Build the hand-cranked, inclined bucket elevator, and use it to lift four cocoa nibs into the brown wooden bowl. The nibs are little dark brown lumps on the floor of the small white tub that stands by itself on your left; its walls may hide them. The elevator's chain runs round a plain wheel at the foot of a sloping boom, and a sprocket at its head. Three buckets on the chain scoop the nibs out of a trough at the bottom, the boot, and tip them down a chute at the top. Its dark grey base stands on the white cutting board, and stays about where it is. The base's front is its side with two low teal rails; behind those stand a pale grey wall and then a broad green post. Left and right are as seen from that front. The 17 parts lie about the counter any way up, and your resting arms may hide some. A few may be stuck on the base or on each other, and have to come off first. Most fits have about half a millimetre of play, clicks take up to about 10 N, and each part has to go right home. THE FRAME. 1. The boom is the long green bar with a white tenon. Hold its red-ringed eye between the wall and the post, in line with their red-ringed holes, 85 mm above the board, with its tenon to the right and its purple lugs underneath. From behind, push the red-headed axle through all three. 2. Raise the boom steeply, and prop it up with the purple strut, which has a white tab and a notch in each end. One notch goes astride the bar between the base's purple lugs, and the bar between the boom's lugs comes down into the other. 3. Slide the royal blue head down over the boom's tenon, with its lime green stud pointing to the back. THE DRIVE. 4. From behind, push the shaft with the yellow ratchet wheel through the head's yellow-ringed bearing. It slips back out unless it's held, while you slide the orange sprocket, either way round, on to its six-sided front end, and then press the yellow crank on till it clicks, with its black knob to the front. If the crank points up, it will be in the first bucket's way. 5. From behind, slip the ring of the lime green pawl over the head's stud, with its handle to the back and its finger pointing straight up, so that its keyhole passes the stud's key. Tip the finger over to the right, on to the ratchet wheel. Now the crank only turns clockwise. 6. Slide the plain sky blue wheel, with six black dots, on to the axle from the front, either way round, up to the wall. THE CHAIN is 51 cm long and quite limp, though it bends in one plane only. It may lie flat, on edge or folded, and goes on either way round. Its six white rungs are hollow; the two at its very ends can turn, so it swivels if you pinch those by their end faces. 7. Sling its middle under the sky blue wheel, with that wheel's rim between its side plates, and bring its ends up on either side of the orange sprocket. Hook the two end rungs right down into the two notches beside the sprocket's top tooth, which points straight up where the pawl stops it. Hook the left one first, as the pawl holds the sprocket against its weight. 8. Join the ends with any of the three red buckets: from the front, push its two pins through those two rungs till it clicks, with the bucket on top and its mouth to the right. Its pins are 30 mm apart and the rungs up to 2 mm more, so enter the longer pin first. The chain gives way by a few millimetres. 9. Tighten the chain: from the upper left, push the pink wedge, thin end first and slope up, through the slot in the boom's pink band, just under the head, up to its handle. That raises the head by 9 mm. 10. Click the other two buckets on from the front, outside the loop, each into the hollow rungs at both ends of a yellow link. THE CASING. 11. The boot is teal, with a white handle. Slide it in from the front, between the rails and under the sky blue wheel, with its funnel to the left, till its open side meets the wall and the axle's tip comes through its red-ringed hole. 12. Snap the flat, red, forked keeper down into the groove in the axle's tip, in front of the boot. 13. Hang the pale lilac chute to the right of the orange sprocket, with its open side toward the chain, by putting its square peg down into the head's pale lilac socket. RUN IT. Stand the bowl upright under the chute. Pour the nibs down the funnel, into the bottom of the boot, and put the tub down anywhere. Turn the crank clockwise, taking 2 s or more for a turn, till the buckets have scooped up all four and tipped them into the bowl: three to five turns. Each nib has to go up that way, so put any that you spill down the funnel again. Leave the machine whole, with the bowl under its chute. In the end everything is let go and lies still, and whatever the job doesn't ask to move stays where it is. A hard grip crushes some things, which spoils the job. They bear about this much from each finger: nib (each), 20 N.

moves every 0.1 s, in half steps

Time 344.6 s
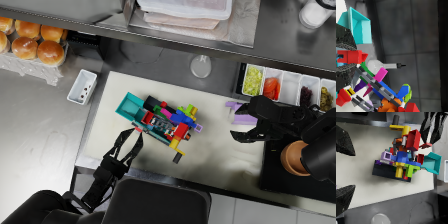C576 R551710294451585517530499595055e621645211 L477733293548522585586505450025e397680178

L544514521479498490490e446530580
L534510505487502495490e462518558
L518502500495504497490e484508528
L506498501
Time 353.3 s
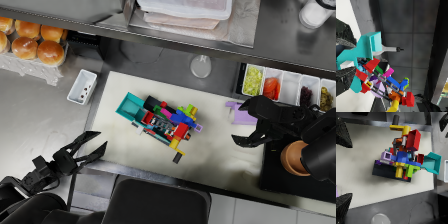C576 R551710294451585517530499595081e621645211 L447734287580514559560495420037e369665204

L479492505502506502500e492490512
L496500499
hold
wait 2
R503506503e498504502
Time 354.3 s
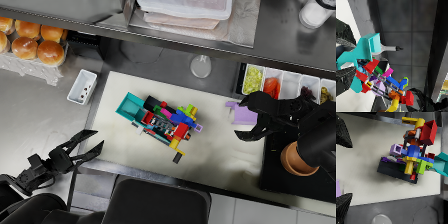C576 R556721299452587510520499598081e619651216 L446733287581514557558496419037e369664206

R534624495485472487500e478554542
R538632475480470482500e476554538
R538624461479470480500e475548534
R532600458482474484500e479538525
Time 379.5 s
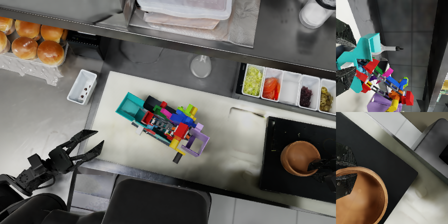C576 R629754257474596494457494590013e619654201 L446733287581514557558496419037e369664206

R497480497
R499470496
R503464503
R503464503
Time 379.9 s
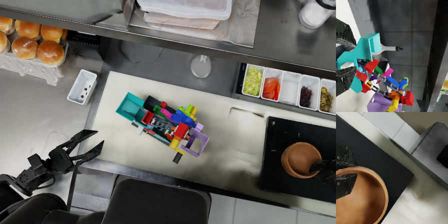C576 R629749256474596492457495590012e620651199 L446733287581514557558496419037e369664206

R503466505
R503476505
R502488508
R500492508
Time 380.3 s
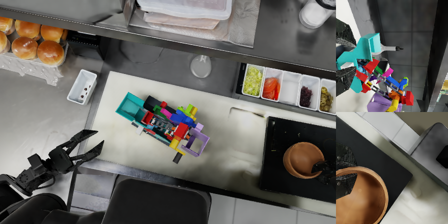C576 R629747255474596492457496590012e620649198 L446733287581514557558496419037e369664206

R500492508
R500492508
R500492508
R501494506
R501498504
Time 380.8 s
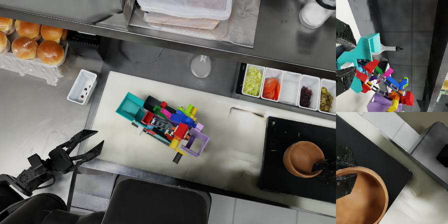C576 R629746256474596493457495590012e621649198 L446733287581514557558496419037e369664206

hold
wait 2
R485500505500496500490e500496500
R448502516500486502490e500496500
R403500524501474504490e500496502
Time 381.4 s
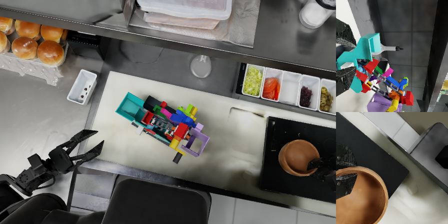C576 R622746258474596492452494587012e621648199 L446733287581514557558496419037e369664206

R370498523501464504490e501498504
R359494513501462504490e501498504
R376490503501468504490e501496504
R418492498501480504490e501498504
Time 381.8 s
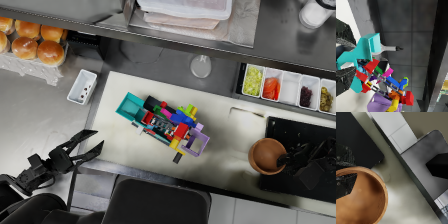C576 R598745261473595486434492574012e621648199 L446733287581514557558496419037e369664206

R469496497500492502490e500498502
R496500499
R502500498
hold
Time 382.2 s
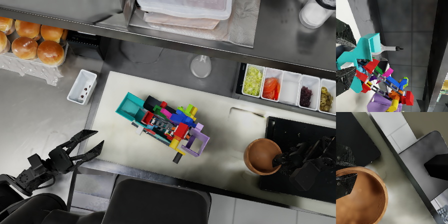C576 R595744261473595486432491573012e621648200 L446733287581514557558496419037e369664206

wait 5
R480512500500494498490e499508506
R430538499500484498490e496526519
R368558496502472502490e491544533
R327558497507464505490e487552542
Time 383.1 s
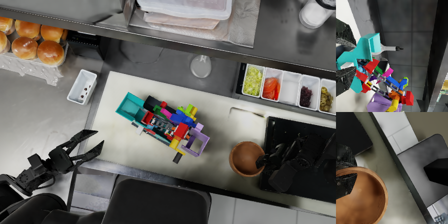C576 R580753260477596484424493564012e620652203 L446733287581514557558496419037e369664206

R331542496510464506490e485548544
R379520498510476506490e489532533
R445504500505490503490e495512513
R488500501
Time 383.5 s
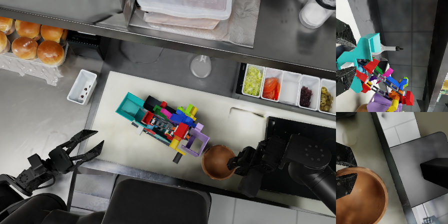C576 R560757259476596485416488553012e618658208 L446733287581514557558496419037e369664206

hold
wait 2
R487502507
R478504513
R471504517500498500490
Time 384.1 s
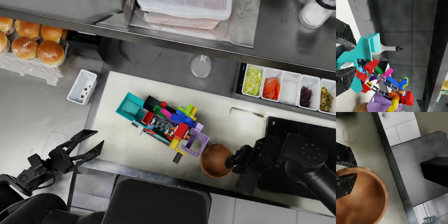C576 R558757261477596485416488553012e617660210 L446733287581514557558496419037e369664206

R473506516
R471506517
R473506516
R473502516
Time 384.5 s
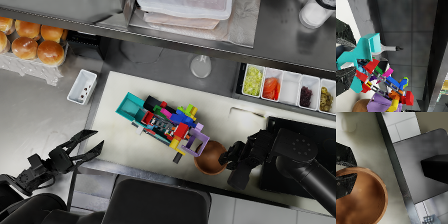C576 R553758264477596485416488552012e615664214 L446733287581514557558496419037e369664206

R474500514
R476500513
R478500511
R480500511
